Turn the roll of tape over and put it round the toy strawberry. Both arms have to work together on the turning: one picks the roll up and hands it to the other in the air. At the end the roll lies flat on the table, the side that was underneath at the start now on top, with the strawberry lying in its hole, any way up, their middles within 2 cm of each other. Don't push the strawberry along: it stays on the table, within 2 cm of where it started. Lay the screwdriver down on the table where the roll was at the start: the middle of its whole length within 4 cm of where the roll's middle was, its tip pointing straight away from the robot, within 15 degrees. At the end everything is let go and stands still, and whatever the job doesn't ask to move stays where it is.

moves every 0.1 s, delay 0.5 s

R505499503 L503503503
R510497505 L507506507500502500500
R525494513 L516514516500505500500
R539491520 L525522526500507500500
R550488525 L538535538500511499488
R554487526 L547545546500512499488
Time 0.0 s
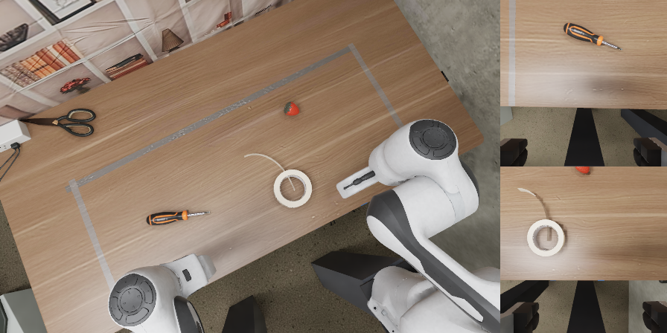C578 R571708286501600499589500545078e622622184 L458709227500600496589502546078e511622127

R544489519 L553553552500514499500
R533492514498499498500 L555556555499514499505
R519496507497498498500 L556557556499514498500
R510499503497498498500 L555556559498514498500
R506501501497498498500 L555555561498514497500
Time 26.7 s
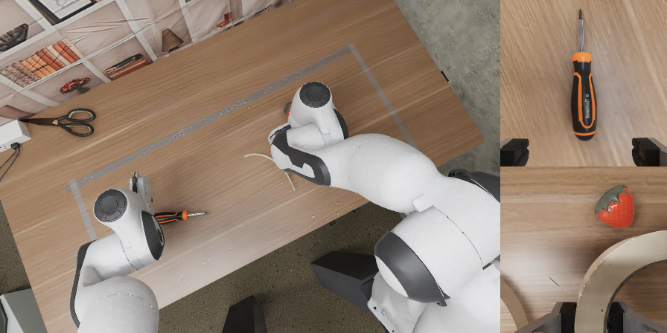C578 R537763329501600499589500545021e571633251 L430756268500600500510500400076e468628190

R481501523
R471502535
R462506546 L503505499
R457511553 L505510499e491504501
R461520549 L511524500499499500500e486510507
R466526543 L516538500499497500500
R476533530 L518547500500497499500
R484536520 L517550500501497499500
R489536513 L513546501
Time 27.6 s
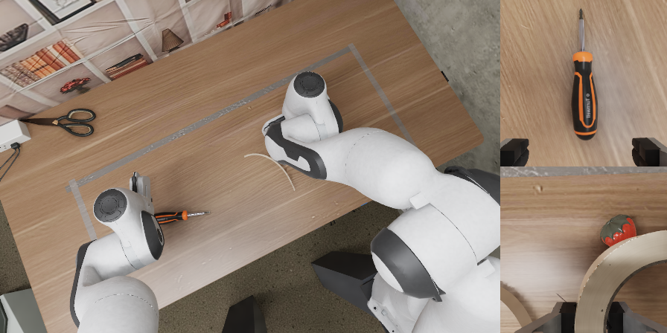C578 R530759338499600500589501546021e569636254 L430756268500600500509500400076e467628191

R491534509 L507541501
R491531509 L503533501
R490530509 L500528502
R490529509 L498521503
R490528509502502502490 L498516504
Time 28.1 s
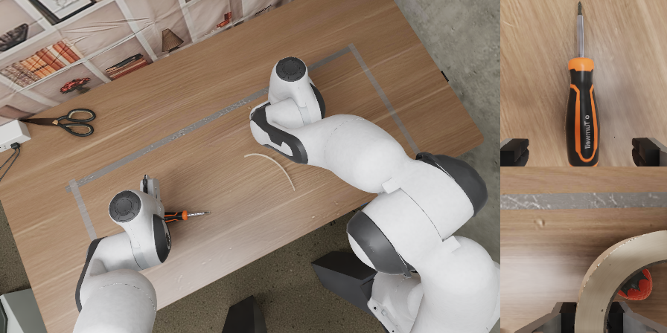C578 R524766347501600500588499547021e564645260 L435769268501600500511500401076e462633195

R490526509502502502490 L498511504
R490524508502502502490 L499508504
R490520508502502502490 L499506503
R490518508501502502490 L499506503
R490515508501502502490 L499506502
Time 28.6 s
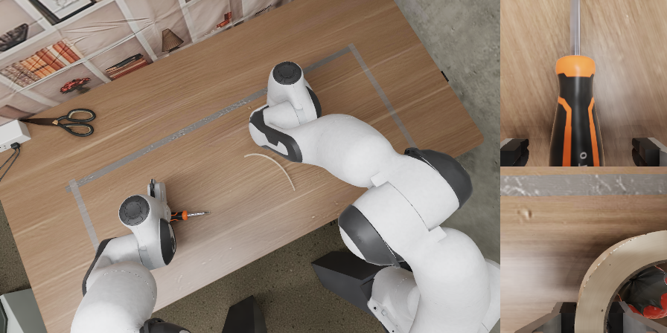C578 R524774347502600498588499547021e562650263 L436777267501600500512500401076e459637199

R490513508501502502490 L500505501
R491512508501502502514 L500503501500500500460
R491511507501502502509 L500501500500500500460
R491511507501502502509 L499499500500500500460
R492511506 L499498500500500500460
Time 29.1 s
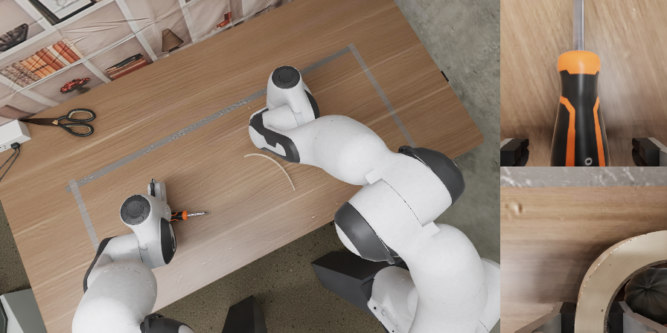C578 R524777347502600499588499547021e561652265 L435778268500600500512500401076e459638200

R495510504 L500498500500500500463
R497507503 L500498500500500500463
R499503501 L500498500500500500463
hold
R500498500
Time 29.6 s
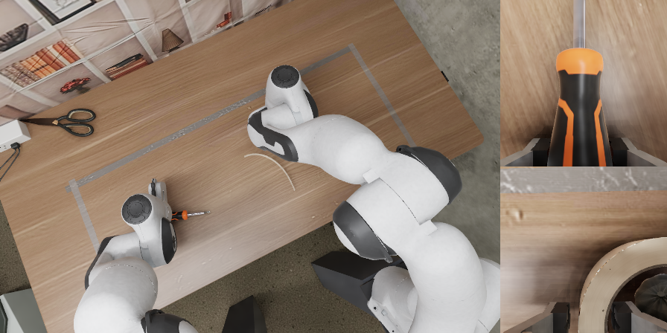C578 R522778348501600499589500546030e561654265 L435780268500600500512500401038e459639201

R501498499
R501498499
R501498499
R501498499
R501498499
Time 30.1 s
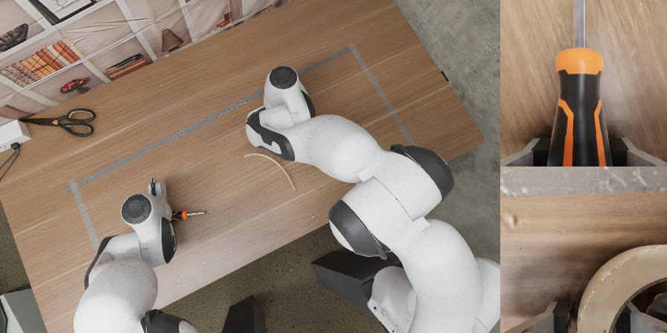C578 R521781349500600500589500546029e560656266 L435779269500600501512501401038e459639201

R501498499
R501498499
R501498499
R501498499
R500498499
R500498499
R500498499
R500498499
R501499498 L501500498
R501499498 L501500498
R501500498 L501500498
R501500498 L501500498
R501500498 L500500498
R501500498 L500500498
R501500498
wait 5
R500497500 L500496500
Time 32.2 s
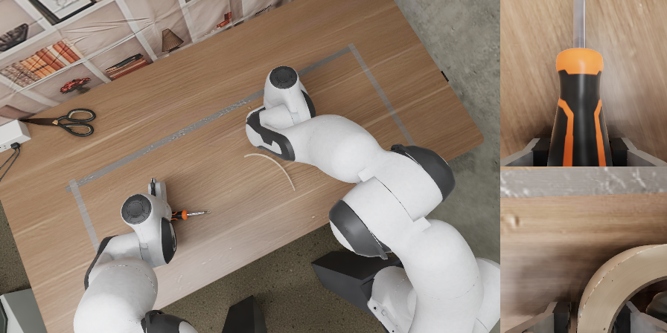C578 R521780349500600500589500546029e560655266 L435779268500600500513500401038e459639201

R500494500 L501491499
R500483500 L500478499
R501474500 L500465499
R502458498 L500456499
R503445496 L500450498
R508434489 L501459497
R512428482 L501469497
R514439478499501498540 L501483497
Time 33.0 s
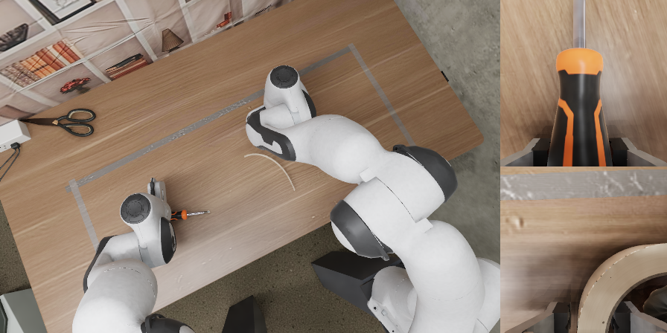C578 R521778349499600501589500546029e561653265 L435775268500600500513500401038e460636199

R514452477499501498540 L501494498
R511473482499501497536
R509489488499501497514 L501502500
R506499493499500497500 L501502501
R505502497499500497500 L500501502
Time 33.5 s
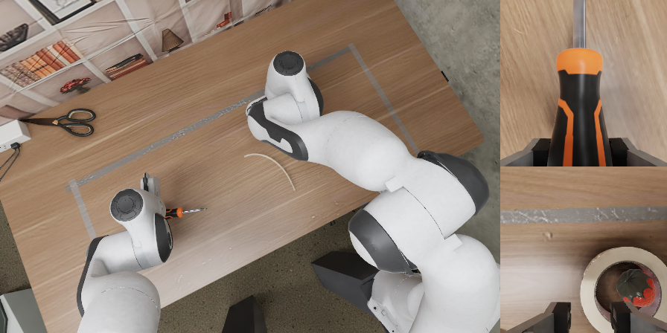C578 R521756348498600501589501546042e566642259 L435760268499600500514500401038e466629192

R504502499499500497500 L500501502
R503501500500500497500 L500501502
L499501502
L499501502
L499501502
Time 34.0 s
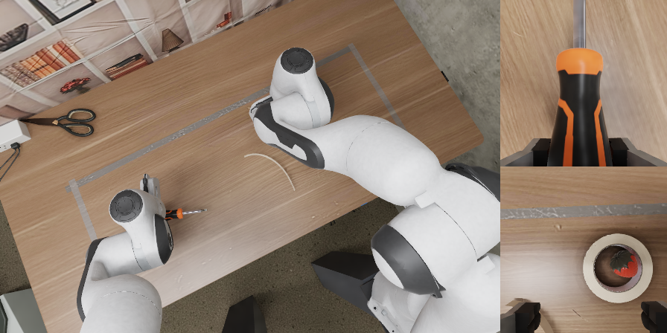C578 R524749343498600500589502546076e571635253 L435760268500600500513500401038e467628191

L499501502
L499501502
R500501502 L499501502
R499501502 L499501502
R499501502 L499501502
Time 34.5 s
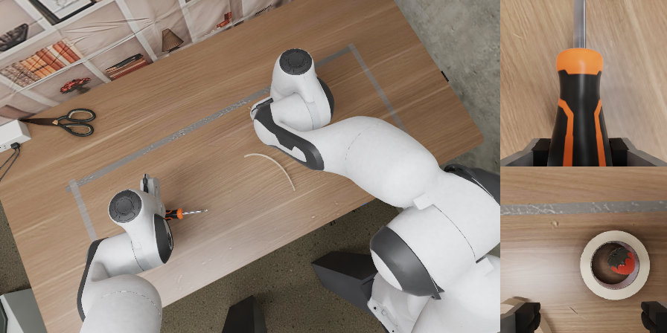C578 R524749343500600500589500546076e570635253 L436760268500600500512500401038e467628191

R499501502 L499501502
R499501502
R499501502
R499501502
R499501502
R499500502
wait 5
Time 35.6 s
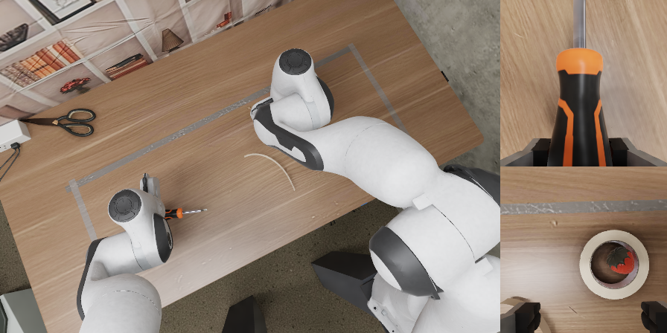C578 R524749343500600500589499546076e570635253 L435760268500600500512500401038e466629191

R506499501 L507499500500496500490
R511497502 L515499501500492500490
R527493506 L536496505500481500490
R541488508 L556494507499471500490
R561482511 L576492509499463501490
R576475511 L586489508499457501490
R586470509499498502500 L589487505499454502490
R590467507499497502500 L586486503499453502490
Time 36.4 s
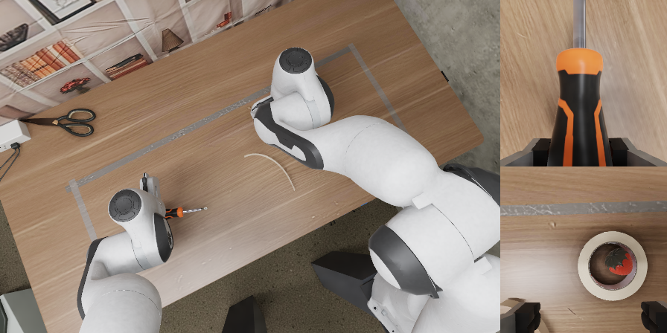C578 R526749344501600501589499545076e572635254 L437761269501600501519500402038e468628192

R588468505499497503500 L583488502500452503490
R585469503499497503500 L581490502500451503490
R572474501499497503500 L580493502500451502490
R562478499500496502500 L580496503500451502490
R542484496500496502500 L579498504500451502490
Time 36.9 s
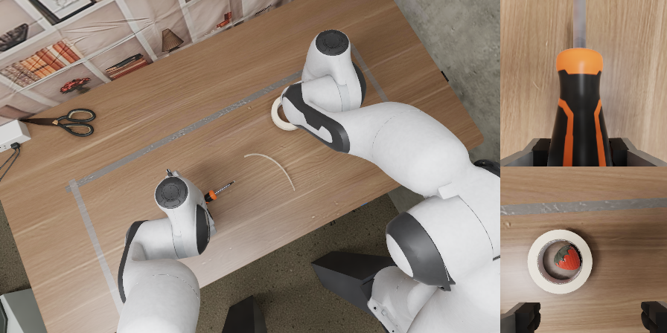C578 R552743354503600501590497543076e579632255 L468760276502600500564498423038e478627195

R527489493500496502500 L578500506500451502490
R512493490500496502500 L579502510500451501490
R503496489500496502500 L579506513499451501490
R500497489500496502500 L572514513499455501490
R499497489499496502500 L565520513498459501490
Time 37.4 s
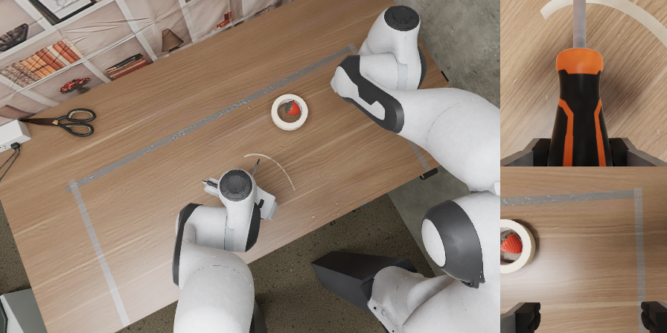C578 R582734359502600500591498542076e589628254 L500759278501600500596499472038e490626197

R499497489499497502500 L545531510498470501490
R499497489500497502500 L528538508498479502490
R499497490500497502500 L511540507499487502490
R499497492 L502539506500492502490
R498498495 L498532506500496502490
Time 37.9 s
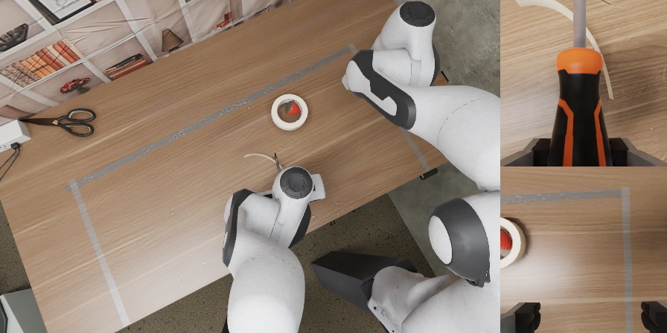C578 R585733360502600500590498543076e591627253 L530760281502600501596498528038e500629202

R498499498 L499525505501498502490
L500517504
R499502502 L502512504501499502490
R500502503 L502507503501499502490
R500502503 L502505503501499503490
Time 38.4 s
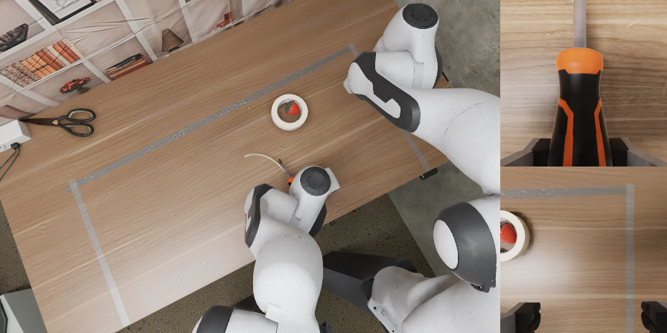C578 R585732357501600499589500546076e592626252 L537773282502600499590499544038e506637211

R501502504 L501502502501499503490
R501502503 L501501502502499503490
R501502503 L501500501501499502524
R501502502 L501500501501499502524
R501502502 L501500501501499502524
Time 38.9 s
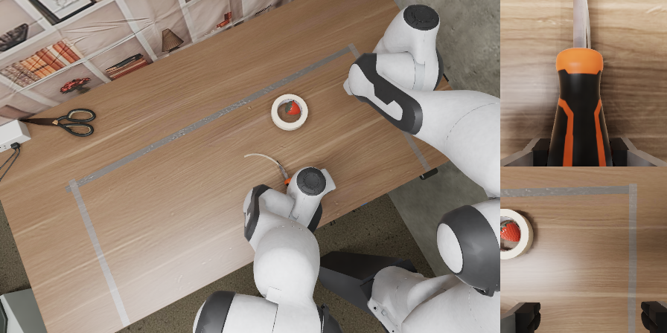C578 R584732356500600499589500546076e593625251 L537779283502600498589499545038e506640215

R501502502 L501500501501499502507
R500502502
R500502502
hold
hold
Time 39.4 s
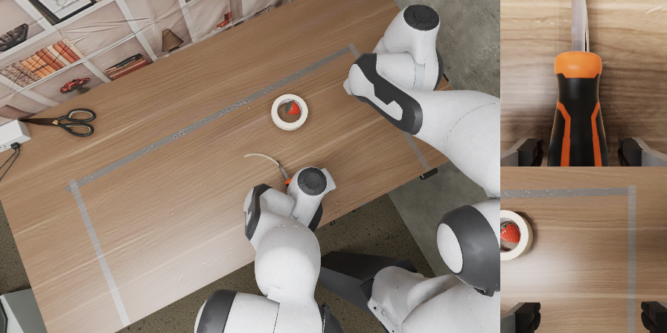C578 R584732356500600500589500546076e593625251 L537779283501600499589499545063e507641215

hold
R499499502 L499493500
R499499502 L500486499
R499499501 L500466499500501500517
L499446498500501500517
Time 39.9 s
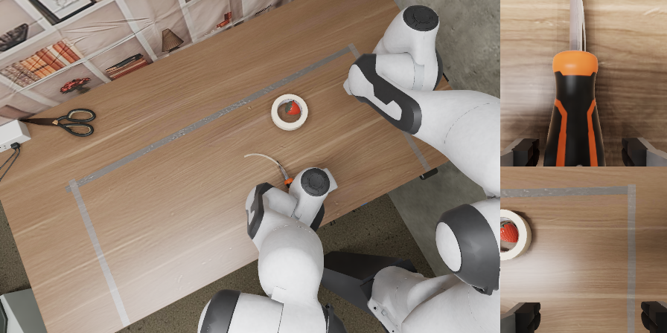C578 R585732357501600500589499546076e593626251 L537779283500600500589500546061e508640214

L499431496499501500509
L498422491
L496432487497501500500
L495447484496501500500
L495469483496501499500
L495485483496501499500
